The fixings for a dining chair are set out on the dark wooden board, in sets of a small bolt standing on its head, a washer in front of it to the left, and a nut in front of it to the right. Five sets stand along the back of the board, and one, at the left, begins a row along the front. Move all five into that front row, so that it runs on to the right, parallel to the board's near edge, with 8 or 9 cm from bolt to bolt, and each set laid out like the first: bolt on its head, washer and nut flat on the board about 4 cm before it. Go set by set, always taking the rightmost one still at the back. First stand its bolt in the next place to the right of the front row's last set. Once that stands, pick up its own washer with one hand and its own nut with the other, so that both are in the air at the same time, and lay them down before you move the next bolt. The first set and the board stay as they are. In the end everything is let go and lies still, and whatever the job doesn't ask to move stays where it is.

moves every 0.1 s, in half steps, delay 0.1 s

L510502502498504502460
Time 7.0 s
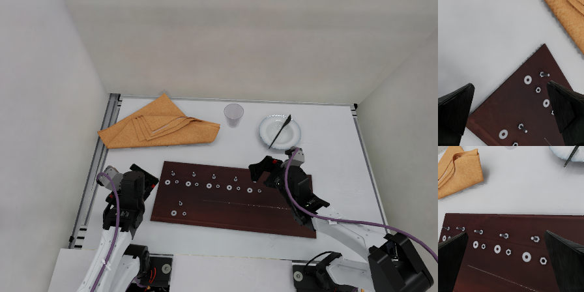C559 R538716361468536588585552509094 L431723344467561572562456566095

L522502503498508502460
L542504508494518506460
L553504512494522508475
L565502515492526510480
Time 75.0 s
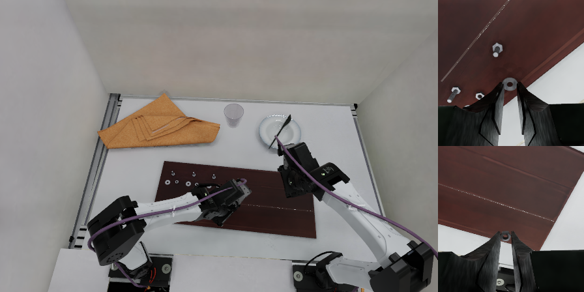C559 R557714337489591541597500526012 L505742324531592526566499425019

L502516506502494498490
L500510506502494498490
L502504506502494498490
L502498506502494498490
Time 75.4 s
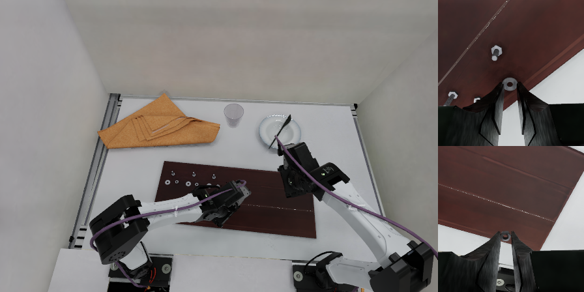C559 R557714337489591541597500526012 L505744324531592526566499425019

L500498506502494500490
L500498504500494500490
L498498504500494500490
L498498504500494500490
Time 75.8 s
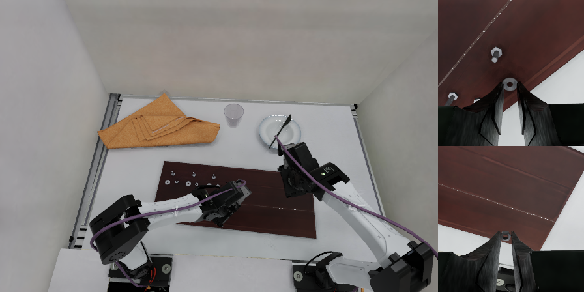C559 R557714337489591541597500526012 L505744324531591526567499425019

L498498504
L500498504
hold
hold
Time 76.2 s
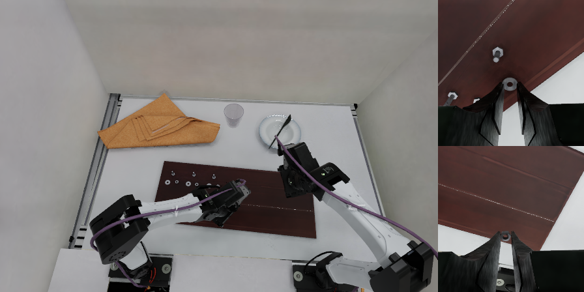C559 R557714337489591541597500526012 L505744324530591527568499427019

hold
L500504502
L502510502
L502510502500500500514
L502508502502500500514
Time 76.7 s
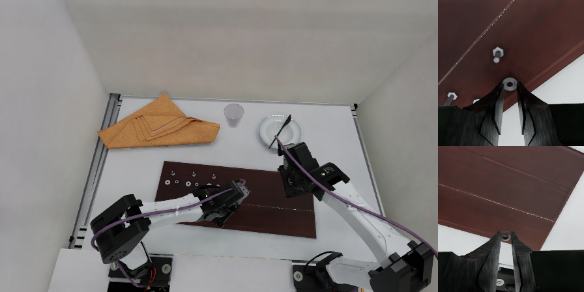C559 R557714337489591541597500526012 L505745324530592527568499427025

L502504502502500498512
hold
hold
hold
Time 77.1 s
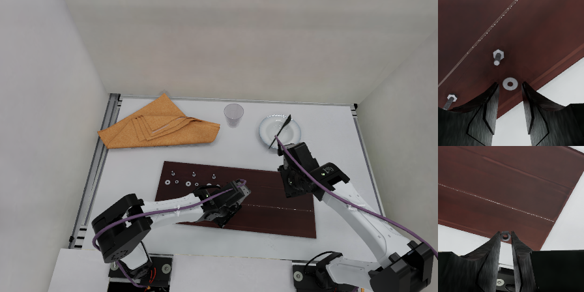C559 R557714337489591541597500526012 L505745325530591527568499427032

L498504498
R492506498500496500490 L498486498
R482510495500492500490 L498466498
R464518492500488500490 L488438505500496500500
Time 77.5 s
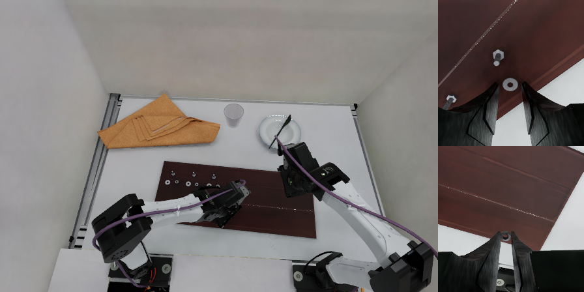C559 R557714338489591541596500526012 L505746324530592527568499427032

R449526486500482500490 L477412511500492500500
R457522490500486500490 L483412513502492496500
R451524488500486500490 L463416522502486496500
R441526489502486502490 L441432525500480500500
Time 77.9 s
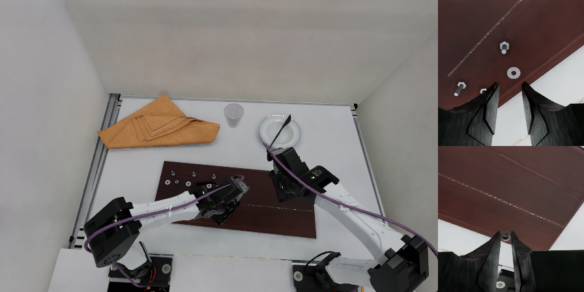C559 R550718335486591539593499536012 L503737326531591529570499429032

R449522490502488502490 L445450519498482504500
R443528487502486500490 L441446523498480502500
R441528491504486500490 L439442525500480500500
R427532487504480500490 L427438531500476498500
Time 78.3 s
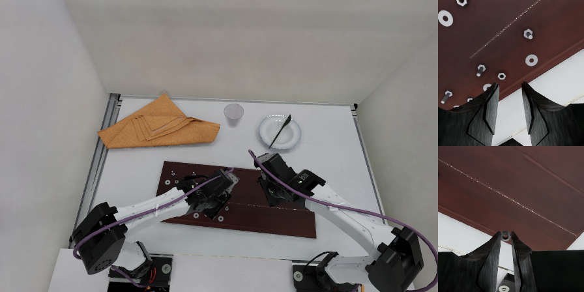C559 R541722333482591537590500545012 L494732329525592531577500437032

R419538482504478500490 L422432534500474498500
R421538486504478500490 L423432530500476498500
R423536488504480500490 L425436528500476498500
R421536490504480500490 L423438526498478500500
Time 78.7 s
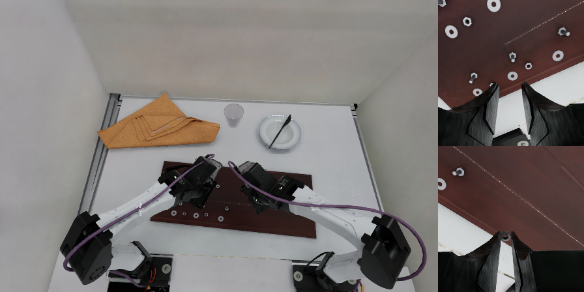C559 R528729328477592532582500557012 L482725336520591536588500452032

R419532490506478502490 L421438524498480500500
R416530492506478504490 L423438524498482500500
R412524496508476506490 L423438522498482500500
R420526502508480508490 L429442517498484498500
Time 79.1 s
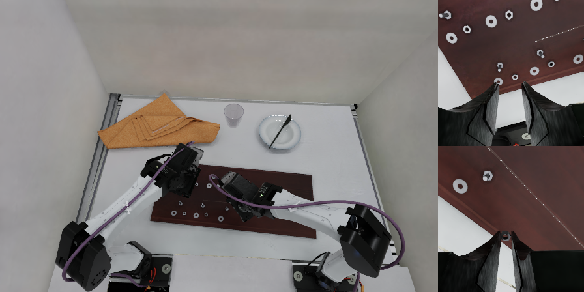C559 R518738323476593528575499566012 L469719341514591538594500466032

R428530505508482510490 L435444517498486498500
R450526510508488510490 L448450510500492498500
R465524512508492508490 L460456506500496498500
R478518509506496506490 L478466499
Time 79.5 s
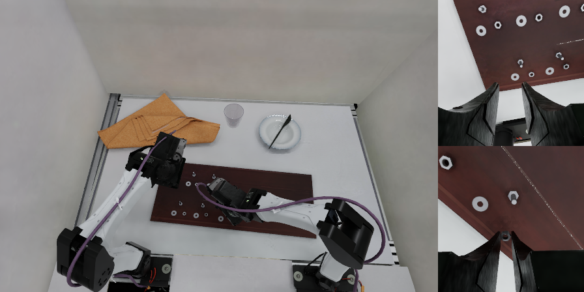C559 R511744324472592528571499571012 L460714345510591539597500477032

R490518504504496504490 L490472494
R496512502 L498476492500506498500
R496506500 L502476494502506498500
R496502500 L502474496502506498500
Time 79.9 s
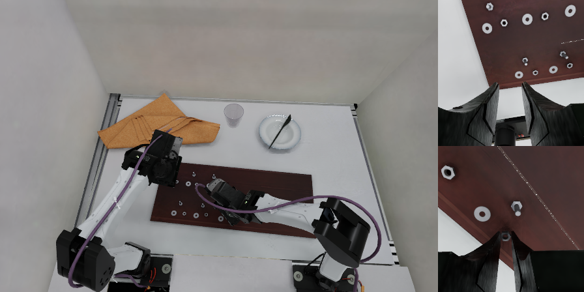C559 R510746324471591529570500571012 L459713345509592538597500477032

L502478498
L500484498
L498494496
R502508498
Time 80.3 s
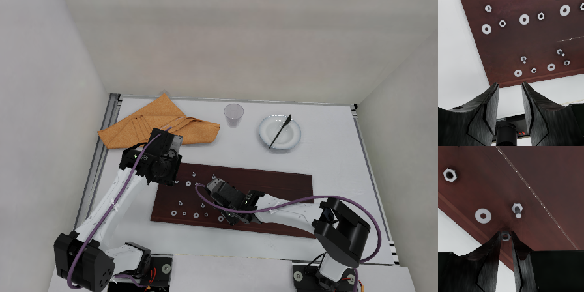C559 R509746325470591530570500571012 L459710345511591539597499475032

R502512498
R500510498500498498520
R498506500500500500520
R498500500500500500518
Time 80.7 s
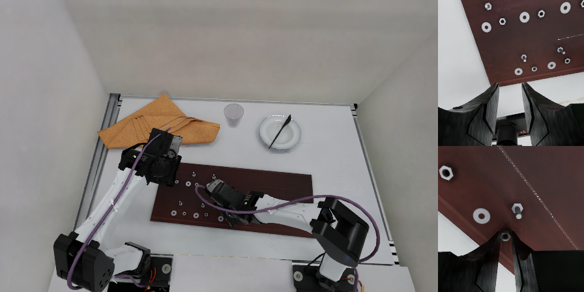C559 R510747324471591529569499572030 L459710344511592539597499474032

hold
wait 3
R498478500
R498460500
R498430500
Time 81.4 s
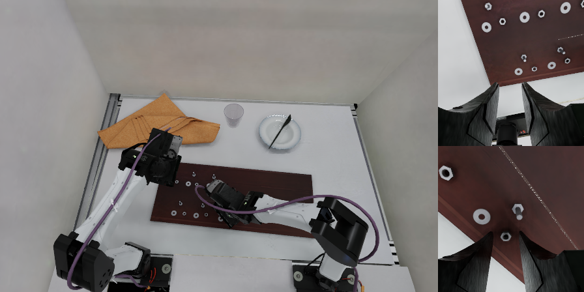C559 R510748324472592528569499572031 L459710344511592539597499474032

R494398502
R492396504504500506500
R493416512504502506500
R497448520
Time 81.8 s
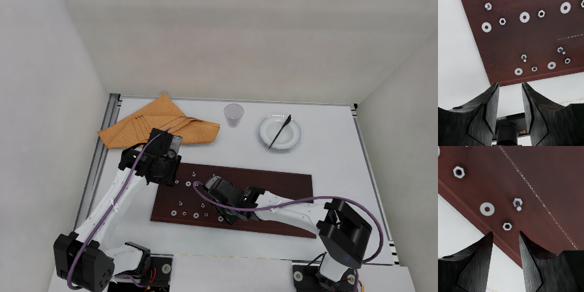C559 R509737324471591529569499572031 L459710344511592539597499474032

R492470538500506500500
R485478557500508500500
R476484577500510500500
R478488589500512500500
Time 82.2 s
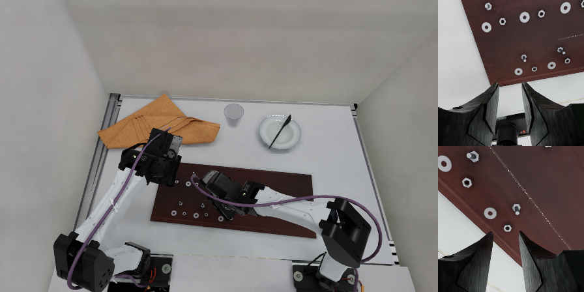C559 R505735330471591530570499571031 L459710344511592539597499474032

R476488591500512500500
R476484591500510500500
R474484589500510500500
R476484589498510500500
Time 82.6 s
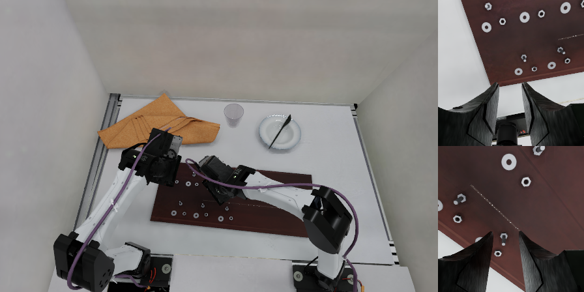C559 R500735343473591532574499567031 L459710344511592539597499474032

R480486589498510500500
R482488589498512500500
R484494587498512500500
R488498577498510498500
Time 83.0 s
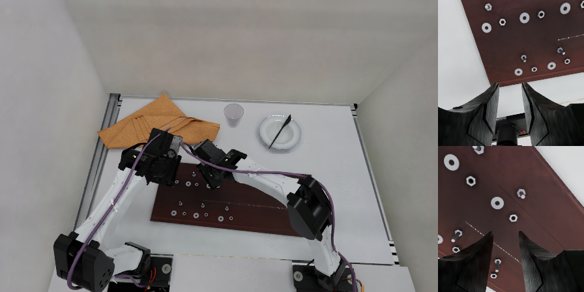C559 R494735357473590534577499563031 L459710345511591539597499474032

R495500558496508498500
R504510540496506498500
R509516526
R509518522
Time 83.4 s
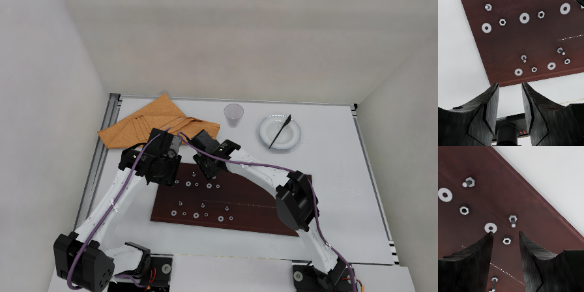C559 R492738363475591534579499561031 L459710345511591539597499474032

R507514522
R505514522
R505512522
R505512520
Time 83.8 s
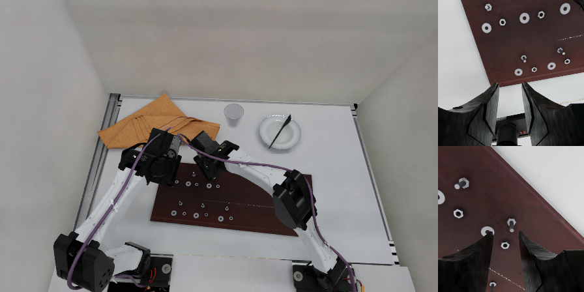C559 R492740364476591533579499561031 L459710345511591539597499474032

R507516518
R511522516
R511522514
R511518514
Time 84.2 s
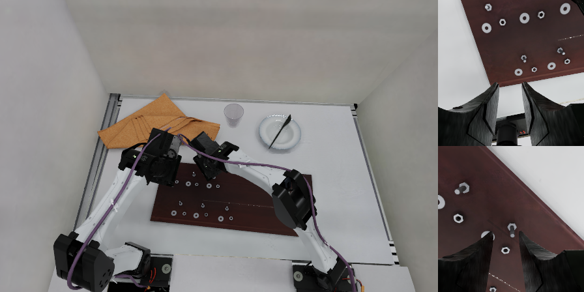C559 R492742364475591534579499561031 L459710345511591539597499474032

R511512514
R511508514
R511506514
R513506513
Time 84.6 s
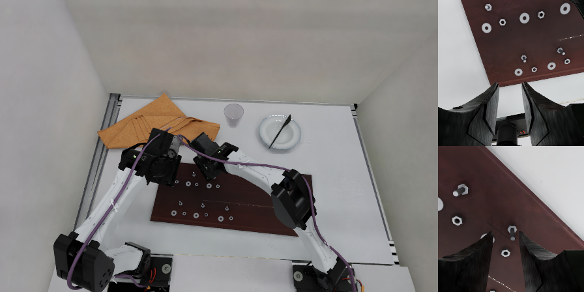C559 R492743365475591534579499561031 L459710345511591539597499474032

R513506513
R511506512
R508504508
hold
hold
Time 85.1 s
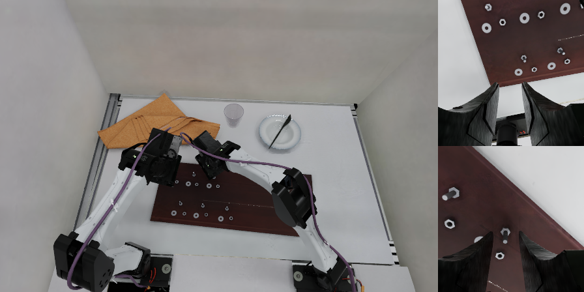C559 R493744366476591534580499560031 L459710345511591539597499474032

hold
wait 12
R500500500500502500468
R500500500500502500468
R500500500500502500480
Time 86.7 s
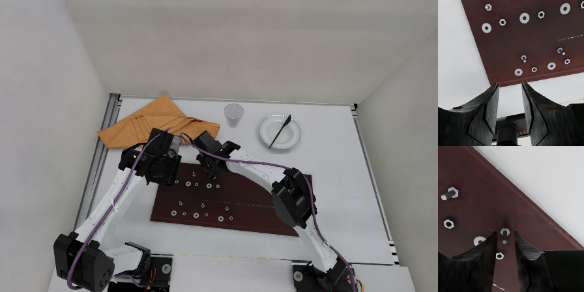C559 R493744366476591533580499560003 L459710345511591539597499474032

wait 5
R500482498
R500464498
R500434498
R500404500
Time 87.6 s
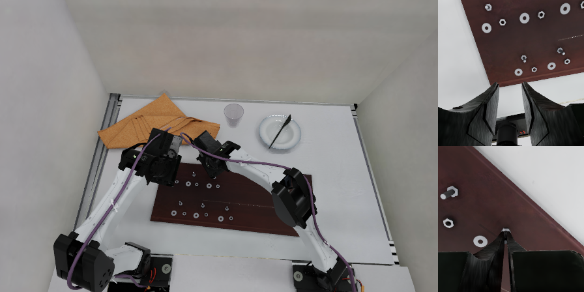C559 R494743366477592532580499560003 L459710345511591539597499474032

R496410504
R508438494 L508506504
R523472479 L514512507500504500500
R538482464 L525522511500506500500
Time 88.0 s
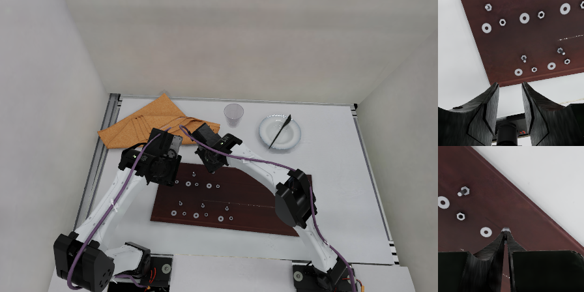C559 R493735366476591533580499560003 L459711345511591539597499474032

R546472456 L535528514500508500500
R546452456508500508497 L541534514500510500500
R542440458513500513497 L541538512498510500500
R540442458515500513497 L539540512498510500500
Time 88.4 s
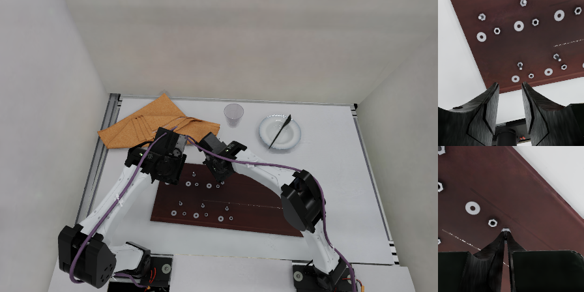C559 R504738356481594528580498560003 L464714348513591539595499470032

R540452456513500513497 L539540512498510500500
R540464456511500512497 L539540512500510500500
R544472452510500510497 L541540510500510500500
R542472452510500510497 L541538510500510500500
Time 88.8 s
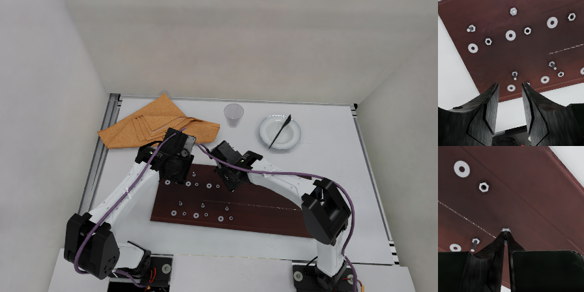C559 R513736348480593529580499560003 L469718350515591538594499466032

R542472450510500510497 L541538510500510500500
R540474452510500510497 L539538512498510500500
R538482458510500510497 L536538508498508500500
R527484471508500508497 L528530505498508500500
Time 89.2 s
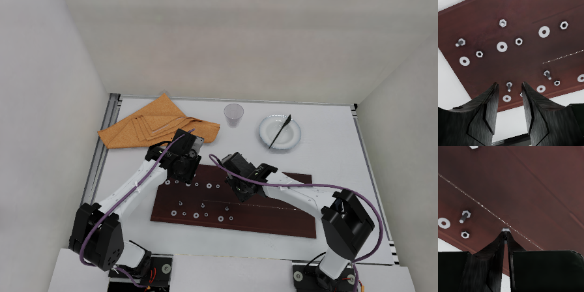C559 R522736338478593530580499560003 L474723353517591537592499462032

R517494479508500508497 L528526503500508500500
R509498488508500508497 L526522503500508500500
R511504485506500506497 L526524501500508500500
R508498490506500506497 L522524499498506502500
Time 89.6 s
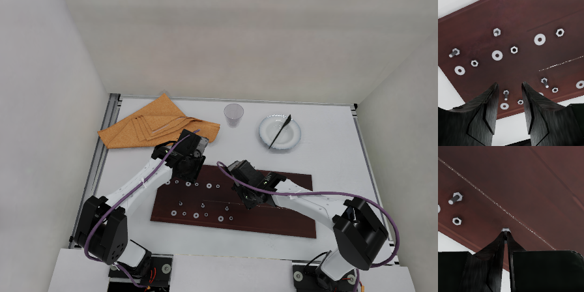C559 R527739334478593530580499560003 L477725354518591537591499459032

R500494496508500508497 L522522499498506500500
R494494500508500508497 L520520499498506500500
R494496502508500508497 L520520499500506500500
R492496502508500506497 L520516499500506500500
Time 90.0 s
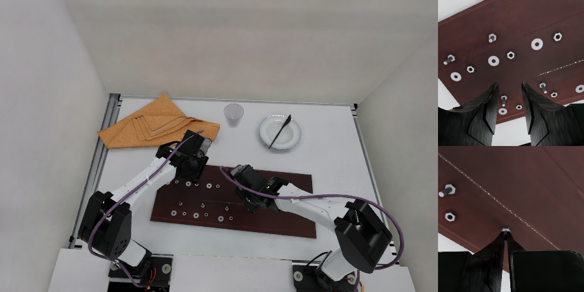C559 R528741333478593531580499560003 L478728355518591537591499458032

R494498502506500506497 L518514497500506500500
R492496504506500506497 L512512493
R492494504506500506497 L510510494
R492490504506500506497 L508508492
